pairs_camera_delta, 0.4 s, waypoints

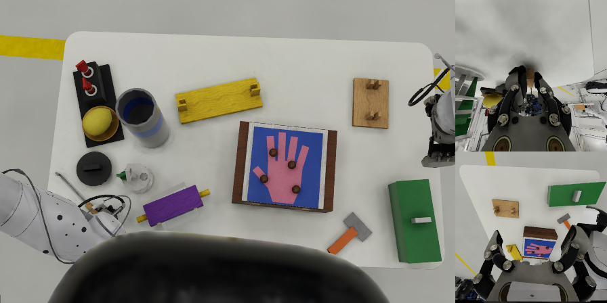R 409 -34 875, 15 20 97, 2 98 -20, 123. L -312 162 1066, -24 -4 97, -70 70 -15, 14. Camera 1092, 0 -20 -98

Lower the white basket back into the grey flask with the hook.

R: position x=+0 y=+0 z=+0 rotation rx=+0.1 ry=-0.1 rz=+0.0 | L: position x=-42 y=-34 z=-90 rotation rx=-13.1 ry=+16.0 rz=-16.4 grip=-14
